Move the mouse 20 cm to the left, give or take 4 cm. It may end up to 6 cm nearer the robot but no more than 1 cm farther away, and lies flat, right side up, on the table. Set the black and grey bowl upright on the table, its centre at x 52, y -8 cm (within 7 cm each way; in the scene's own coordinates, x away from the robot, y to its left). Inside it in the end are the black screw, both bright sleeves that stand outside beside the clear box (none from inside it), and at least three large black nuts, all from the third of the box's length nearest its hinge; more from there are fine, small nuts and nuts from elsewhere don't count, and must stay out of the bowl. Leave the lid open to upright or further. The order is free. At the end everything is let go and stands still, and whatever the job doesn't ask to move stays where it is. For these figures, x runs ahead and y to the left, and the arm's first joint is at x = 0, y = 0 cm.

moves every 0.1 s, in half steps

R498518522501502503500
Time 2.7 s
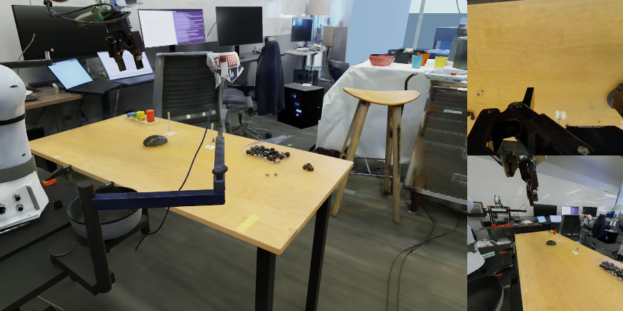C523 R423541511519598499423516561083e331465422

R497536545501504503500
R497552568501508505500
R494564585502510508500
R494570592502510508500
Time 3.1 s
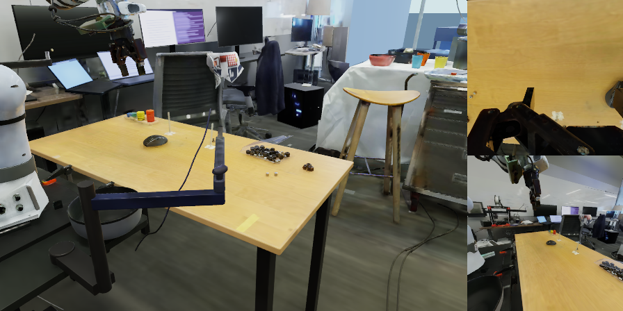C523 R423547517518598499424515563083e335462427

R496554577502508508500
R498548578502508508500
R498546582502510508500
R498548590504510509500
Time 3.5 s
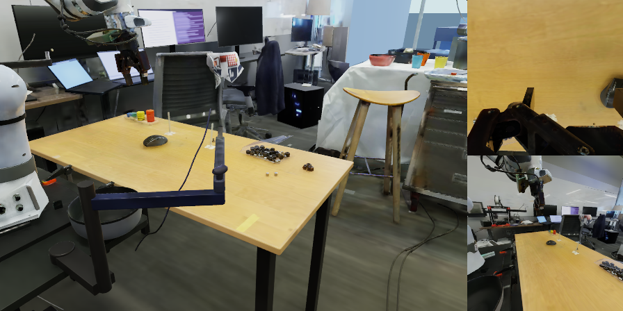C523 R422556527515599498425513565083e342459436

R498540578503508506500
R499544581503510506500
R500548583502510508500
R497554591504512509500
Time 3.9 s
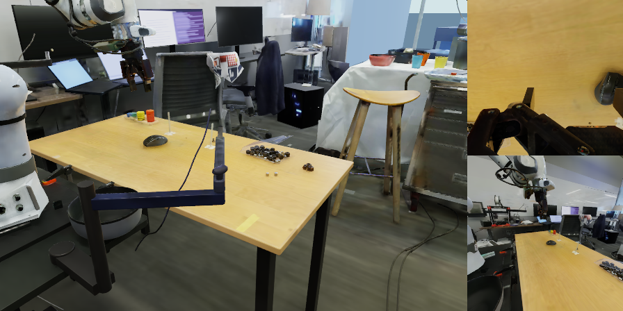C523 R422563536513599498427511568083e349457445

R498544578502510508500
R499546581502510508500
R499548585504510509500
R496554593505510508500
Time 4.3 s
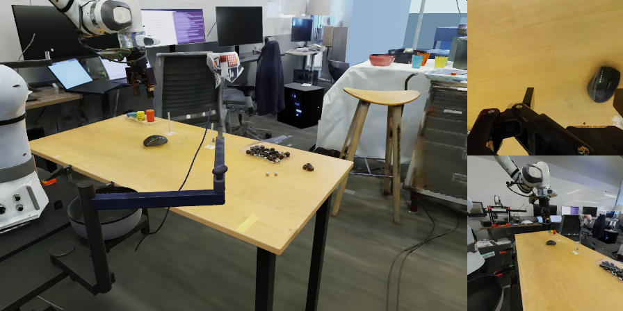C523 R421570545510599498429508570083e356456454

R497544580503508506500
R497548580502510508500
R497550584502510508500
R497554591504512509500
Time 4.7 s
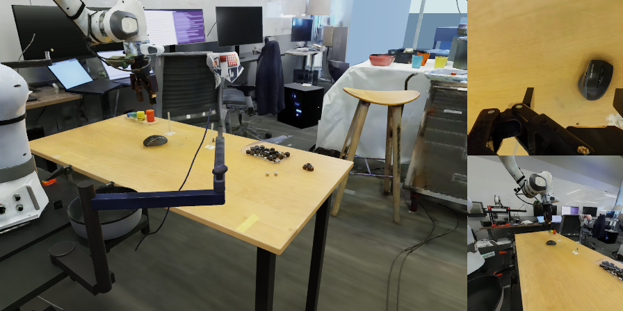C523 R421578555507600498431506572083e362458464

R497544580505510508500
R498550582505510508500
R500552583503510506500
R498556590504512509500
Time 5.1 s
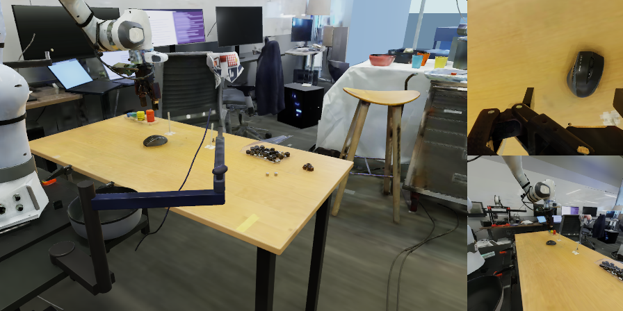C523 R420585564505600499434504575083e369461473

R496546577502510508500
R498554573503510506500
R498556566503508506500
R498556562503508506500
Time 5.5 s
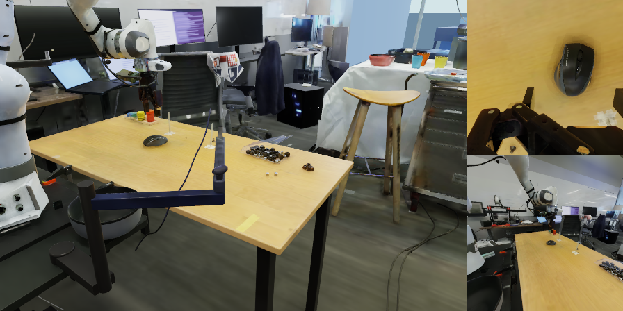C523 R420593572502600499436502577083e374465481

R499548553502508504500
R499542541502506504500
R500536532503506502500
R500530523
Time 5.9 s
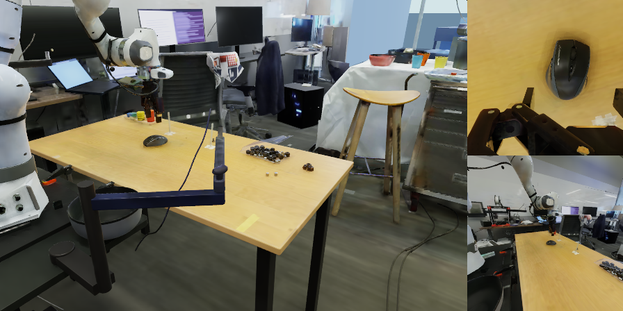C523 R420601576500600499437501578083e378469487

R501524522
R500520519
R501516517
R501516517
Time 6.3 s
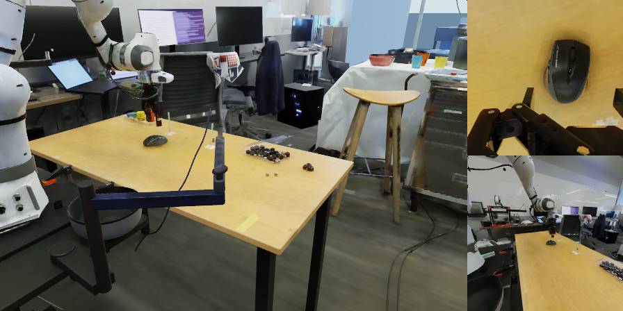C523 R419604577500600500437500578083e379470489

R503516515
R503512515
R504508514
R504502514
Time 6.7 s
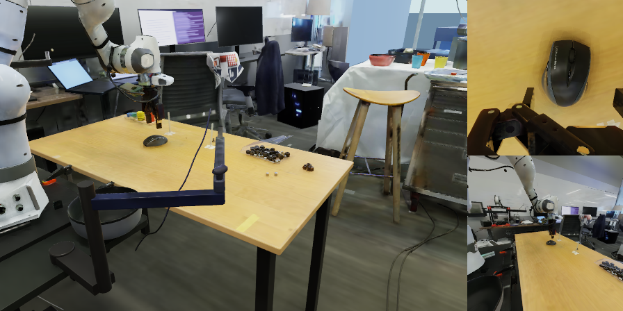C523 R419606577499600500438500578083e380471490

R505498512
R505496512
R505496512
R504498509
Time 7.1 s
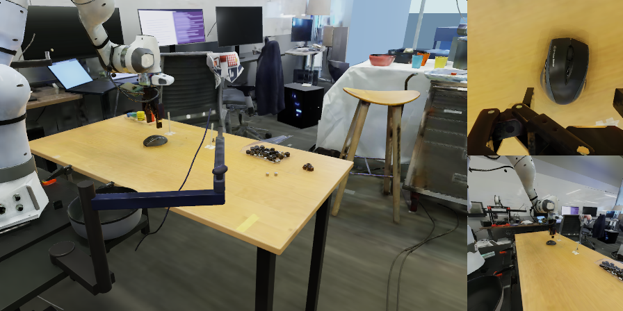C523 R419606578500600500438500579083e380472490

R503500506
R502502504
hold
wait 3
R505504496500508500500
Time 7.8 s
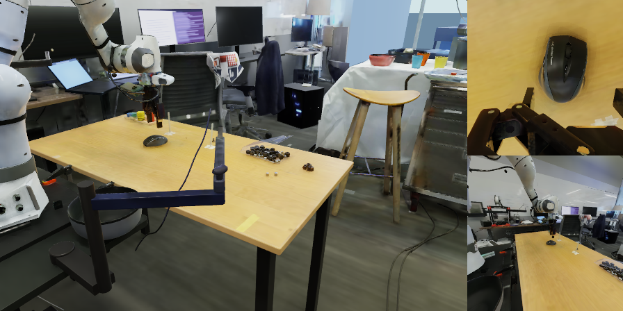C523 R420606579500600500439500579083e380472491

R508506495500518500500
R508520495500522500500
R506532494500524500500
R502548497499518502500
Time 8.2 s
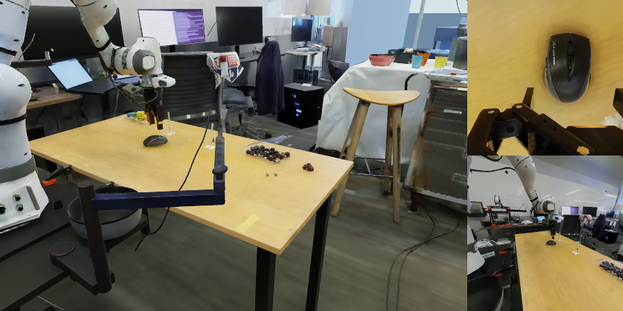C523 R421608578501600500447500585083e380473492

R499554497499510502500
R498546499
R500540500
R500532500
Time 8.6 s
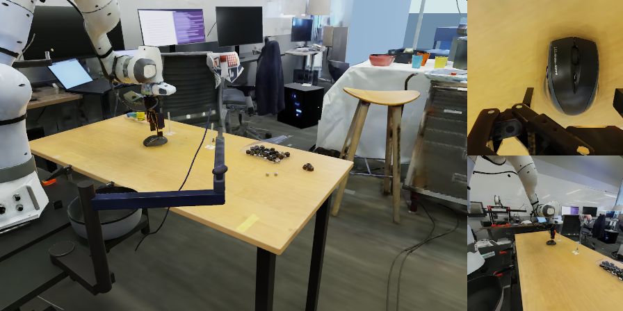C523 R421616578500600500450500586083e382476495

R501526503
R501518503
R501516503
R502516501
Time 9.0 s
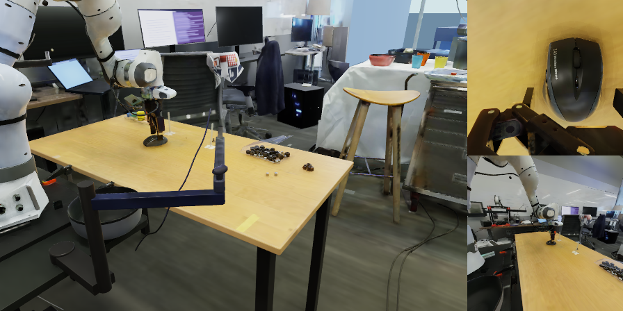C523 R421619578500600500450500586083e383477497

R500518500
R501520498
R500516500
R502510501
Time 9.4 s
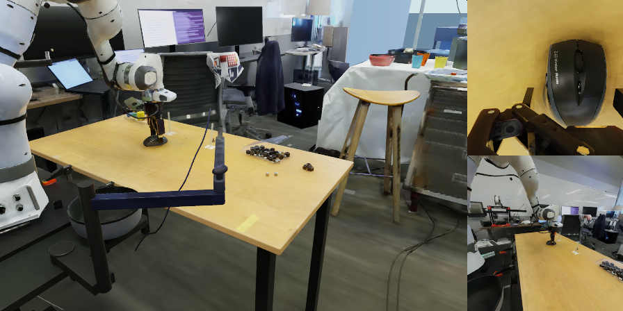C523 R421621578499600500450500587083e384479498

R502504501
R503500499501500498460
R503500499501500498460
R501500498499500497460
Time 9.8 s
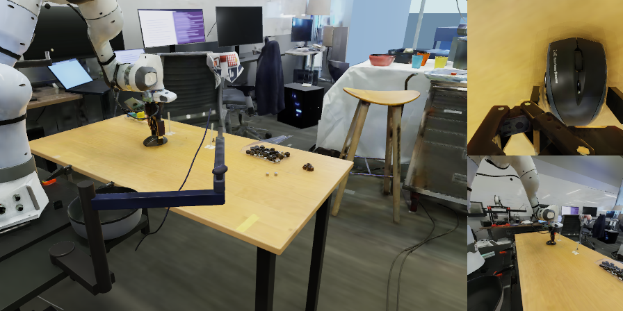C523 R421622578500600500450499587069e384479498

R499500497498500499460
R499500495498500499460
R499500495498500499460
R500500496498498499460
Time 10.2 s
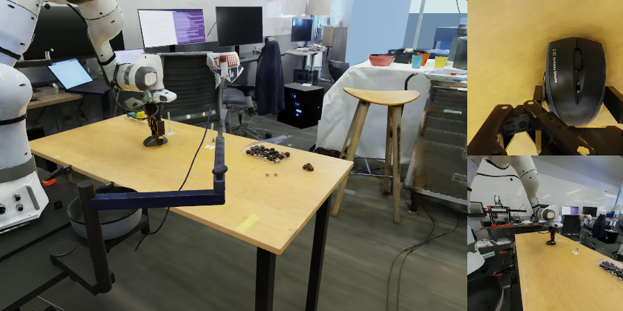C523 R421622579500600500450500587067e384479498

R500500496
R500500496
R499500495
R500500496
R499500495
R499500495
R499500495
R499500495
R499500495
R499500495
R499500495
R499500495
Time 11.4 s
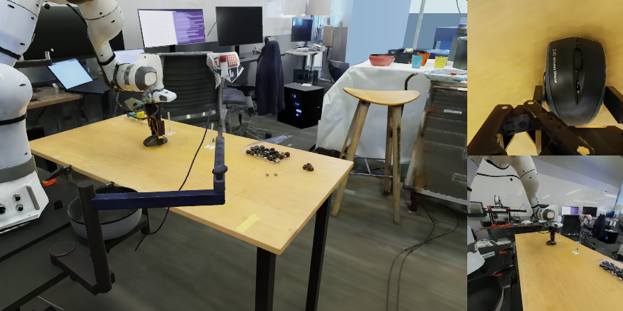C523 R421622579500600500449500586067e384479498

R499500495
R499500495
R499500495
R499500495
R499500495
R499500495
R499500495
R499500495
R499500495
R499500495
R499500495
R499484495
R500466496
R483444509
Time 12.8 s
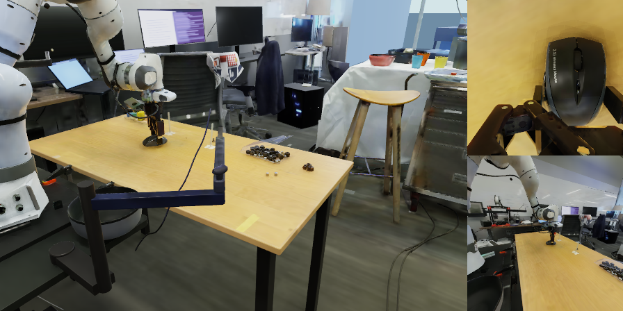C523 R421621577500600498449501586067e383478498

R467422525
R442428543
R420442557
R408462562
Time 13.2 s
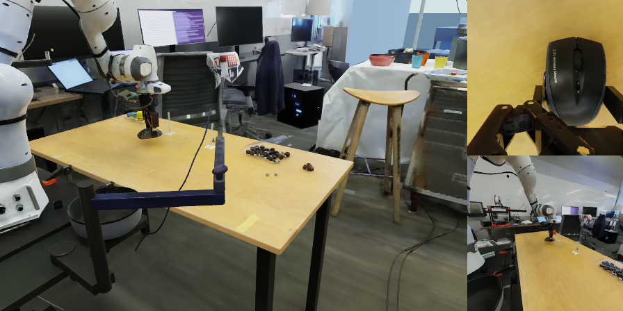C523 R413614581500600498449502586067e379475496

R431478550
R436484550
R438484554
R430484563
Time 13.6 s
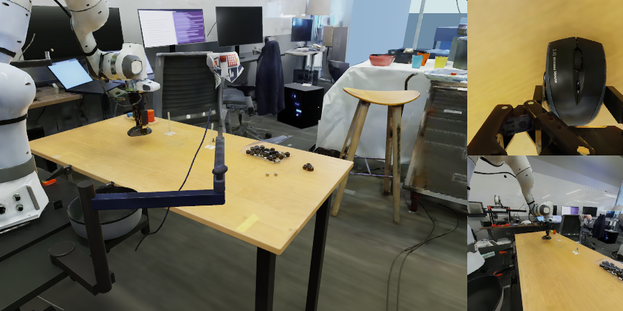C523 R402613585500600498449502586067e376475498

R444484560
R438486566
R436488569
R427492576
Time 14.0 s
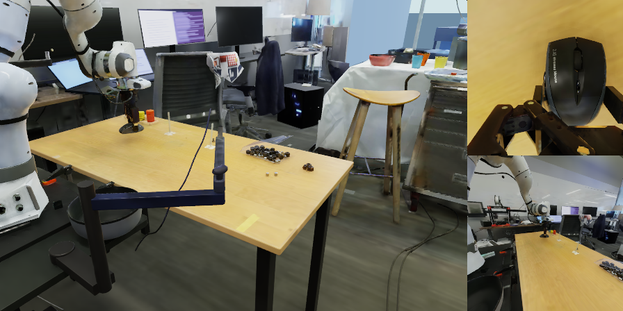C523 R393612590500600498449502586067e372475499

R443494569
R438500570
R439502571
R438504573
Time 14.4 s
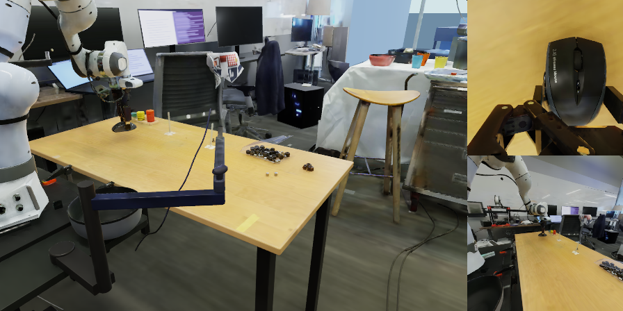C523 R383613596501600498449502586067e370477502

R444504567
R461514558
R477522547
R490528541
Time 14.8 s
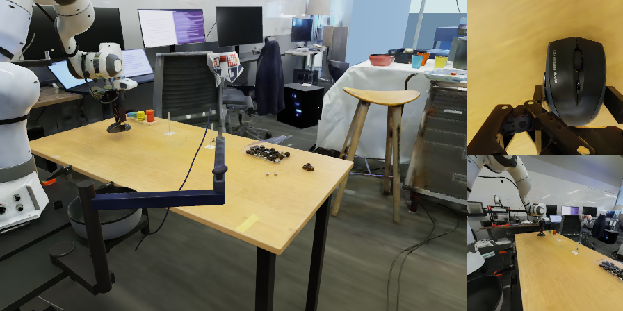C523 R377615599501600497449503586067e368480505

R494528538506502501490
R494522541506502501490
R495516544509500501490
R495514544509500501490
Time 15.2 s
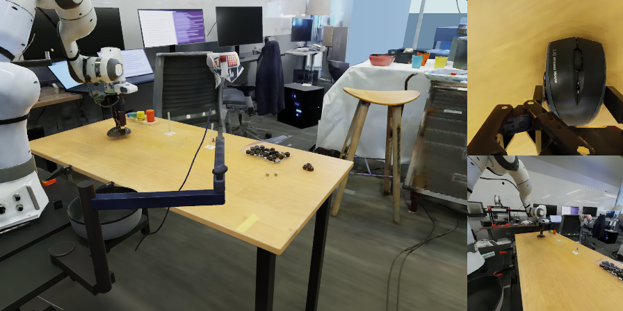C523 R377619599500600496450504586067e369482508

R495514544509500501490
R496514542509500501490
R496510542509500501490
R496506542509500501516
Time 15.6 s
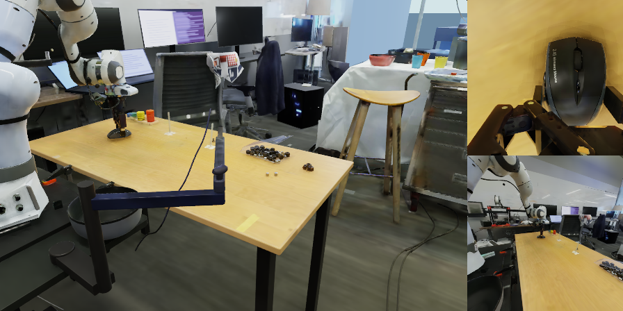C523 R377621599500600496450504586067e369483509

R497500540510500499516
R497500540510500499516
R495500539509500501510
R496500537509500501500
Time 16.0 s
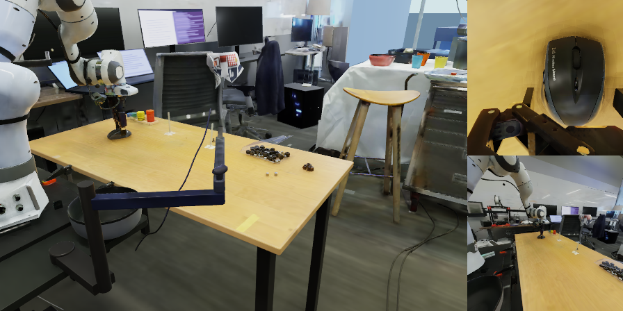C523 R377621599500600496450504586083e369483509

R496502537509500501500
R496502537509500501500
R496500537509500501500
R496500537509500501500
R496500537509500501500
R496500537509500501500
R496500537509500501500
R495500532507500500500
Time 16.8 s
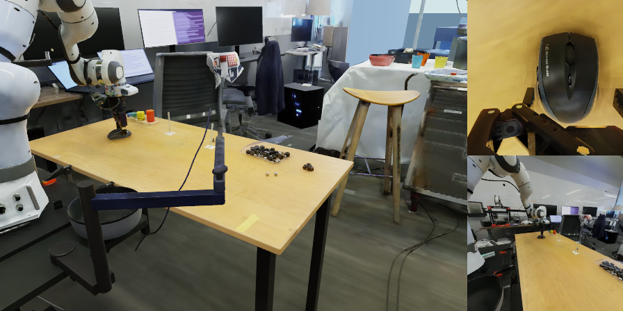C523 R377621602500600498450502586083e369484509

R496502523
R497502512
R500502507
R500500504
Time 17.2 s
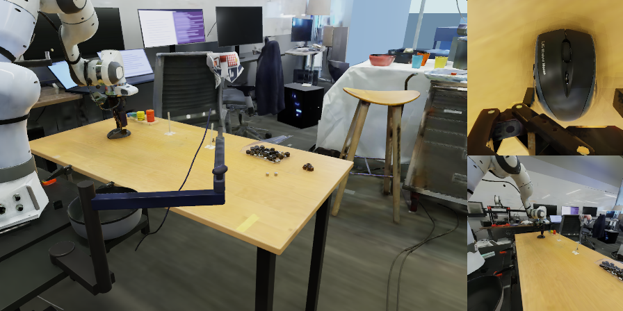C523 R377621604500600499450501586083e369484510

R501500503
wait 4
R501472503
R499444502
R506406482500504500500
R512374456497506501500
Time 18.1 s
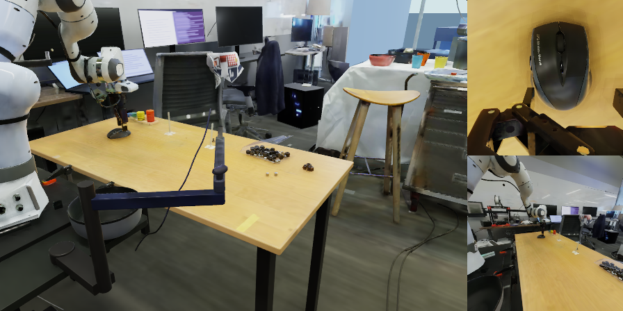C523 R377616606501600501450500587083e368482508

R518386422495512501500
R524410393494516503500
R526442374492520505500
R526466365492522505494
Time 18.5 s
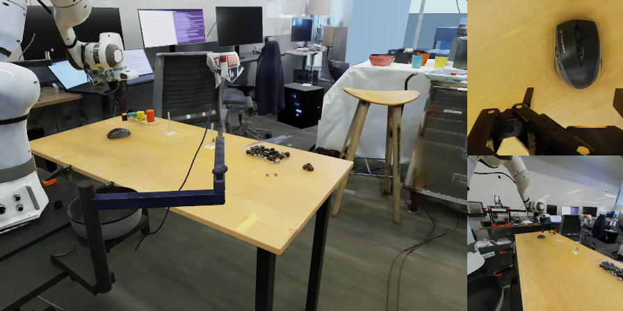C523 R382605597502600500456501590082e367474499

R526478365494522506494
R524480368494522506500
R515480395497516505500
R513478399500516504500
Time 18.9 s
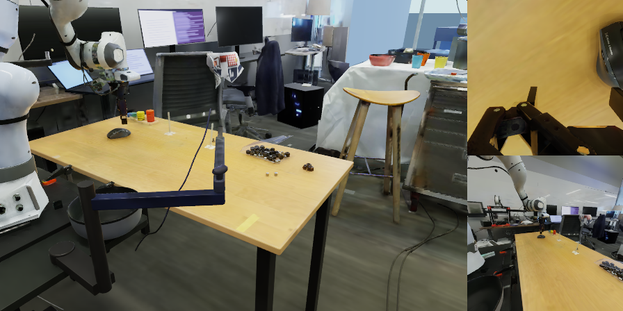C523 R387604583502600496464504593077e367468491

R514478397500516504500
R518478387500520504500
R515480404501516503500
R516478402501516503495
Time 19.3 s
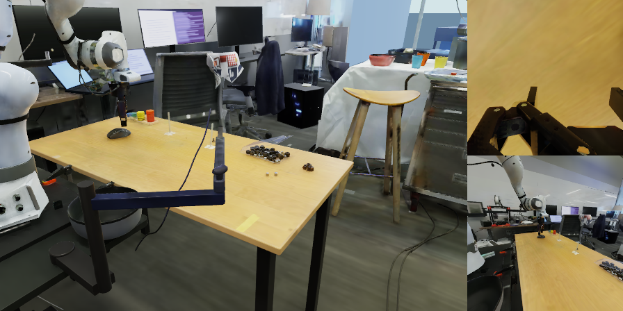C523 R391602572501600495472505596076e366465484

R515478400501518503495
R518480390500520504500
R515482407501516503500
R515480404501516503500
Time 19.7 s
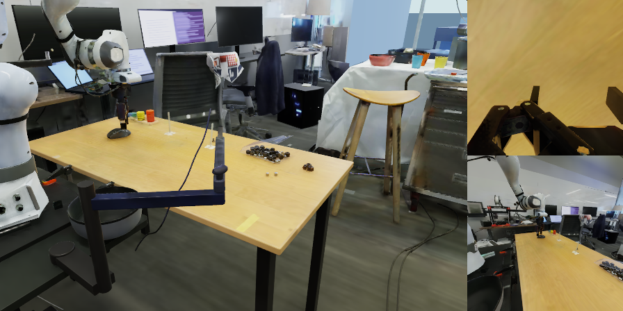C523 R395601560501600493479507598072e365462477

R516480402501518503500
R517482392501520503500
R513482410502516504500
R514482406502516504495
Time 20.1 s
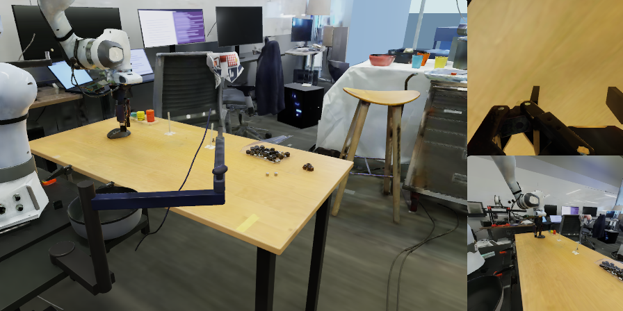C523 R399600549500600492487508599071e364459470

R513482403501516503495
R516482394501518503500
R512484409501516503500
R514484406501516503500
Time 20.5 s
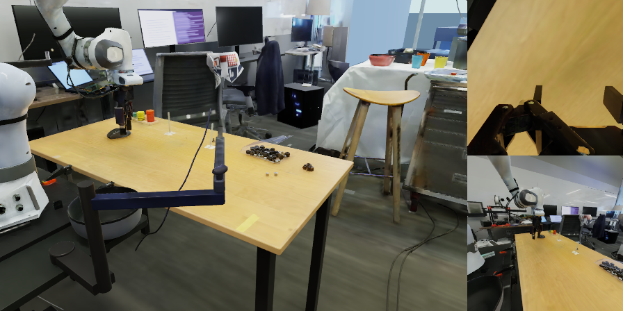C523 R403599538499600492495508600066e362458463

R516482402499516502500
R520482391499518502500
R513484408499514502500
R514482401497512501494
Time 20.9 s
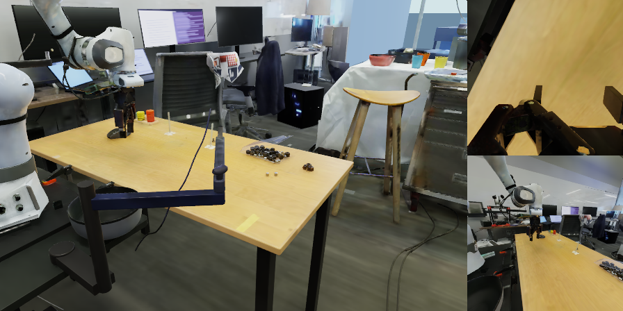C523 R407598528498600492504508600066e360457456

R516482398496512500494
R520482387496514500500
R515484404497512501500
R514484401497512501500
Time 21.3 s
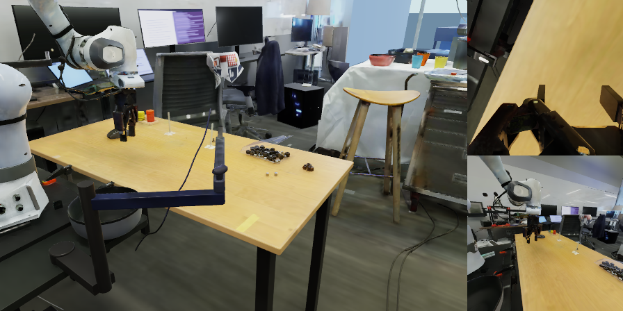C523 R412597516497600491512509599060e357456449

R516484398496512500500
R519484388495514501500
R514486406497510501500
R512486405497512501495
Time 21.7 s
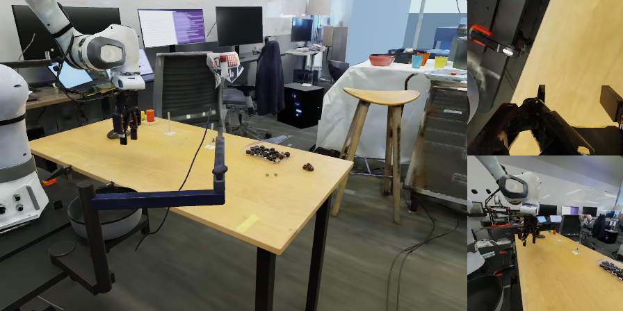C523 R416595505497599490520510597060e354456444

R512486400497510501495
R516486391495512501500
R510488408497510501500
R511488407497510501500
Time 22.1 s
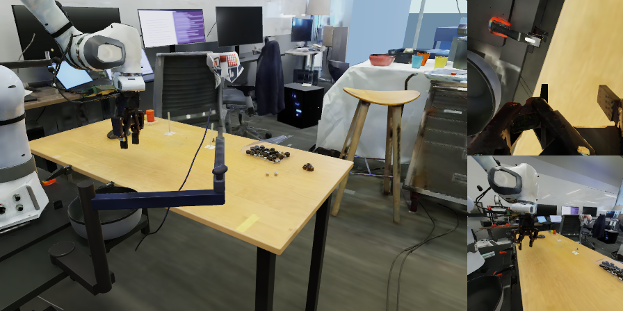C523 R420594494496599489528512595055e351457439

R512488405497510501500
R516488394496512502500
R509488410498508503500
R510490408498508503495
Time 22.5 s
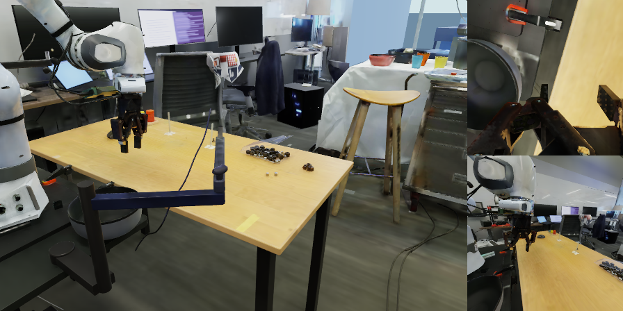C523 R424593482495599488536513593055e347458437

R509492406496510502495
R513492396496512502500
R507494414496508502500
R503506416498508503500
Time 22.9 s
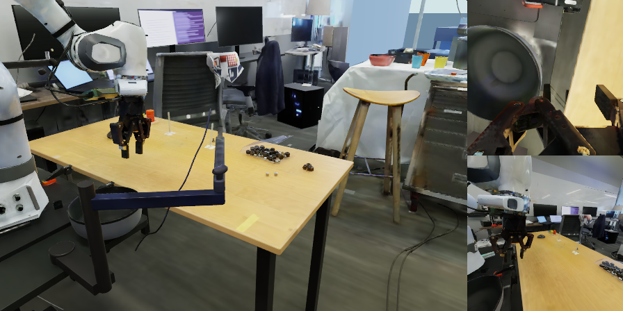C523 R428593471494599487543514589050e346458436

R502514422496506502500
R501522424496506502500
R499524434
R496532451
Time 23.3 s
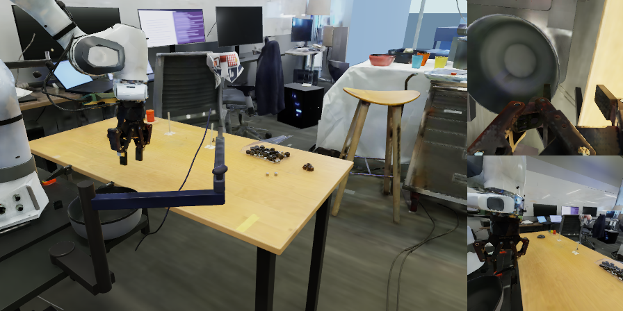C523 R430594462493599486548515587050e346458436

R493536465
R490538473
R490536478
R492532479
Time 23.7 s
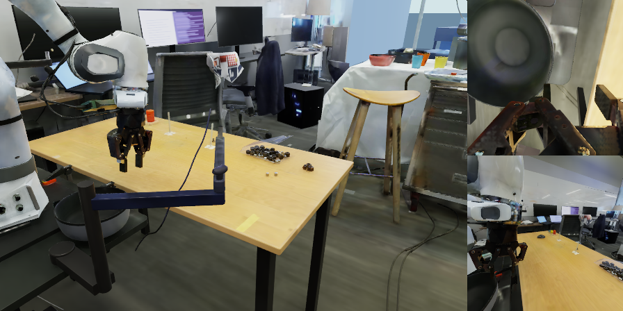C523 R430598460493599486548515586050e349457438

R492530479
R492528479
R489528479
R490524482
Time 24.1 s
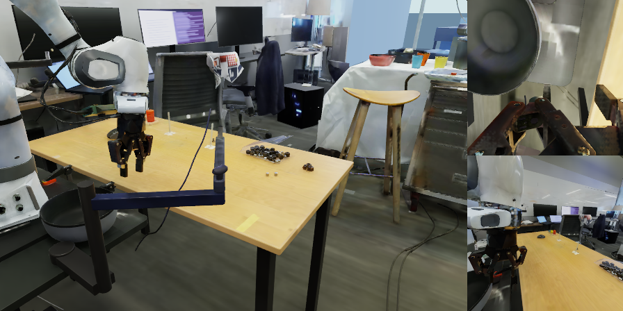C523 R430601459493599486548516586050e352457440

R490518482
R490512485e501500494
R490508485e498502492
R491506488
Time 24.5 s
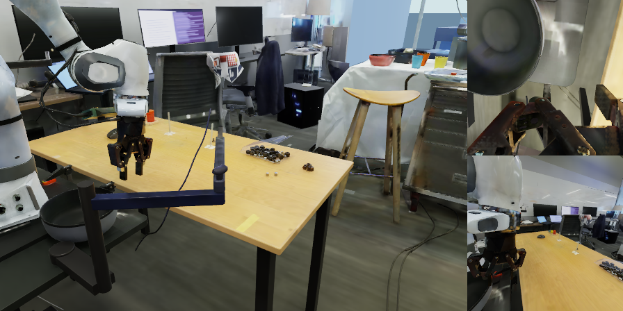C523 R430603457493599486548516586050e353457440

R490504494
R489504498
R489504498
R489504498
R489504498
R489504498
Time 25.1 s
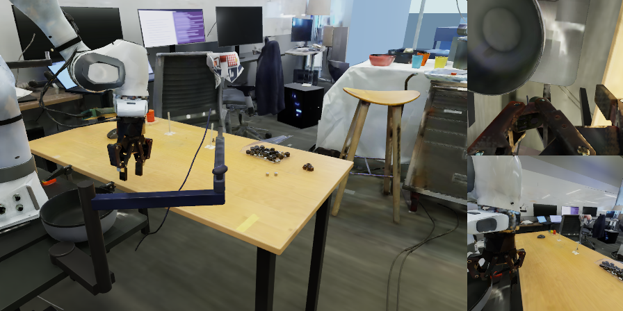C523 R430603457493599485547516586050e353457440

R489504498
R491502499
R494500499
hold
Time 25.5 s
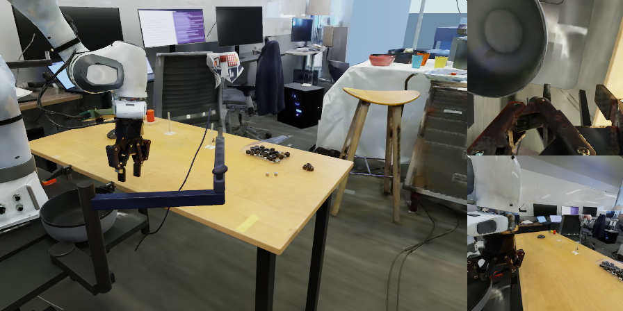C523 R429603457492599485546516587050e353457439

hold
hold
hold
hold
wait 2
